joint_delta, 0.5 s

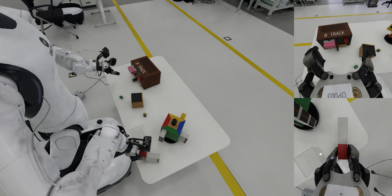R joints -47 -31 -10 -107 57 53 -50, 353 -335 73, 55 -33 -77, -51 -86 0, 28. L joints 112 -42 -62 -119 53 33 2, 399 239 220, 95 -10 -29, -10 -99 0, 120. Camera 281 -559 865, 24 57 -78, 92 -39 0

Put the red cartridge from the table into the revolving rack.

R554417510418875547165484
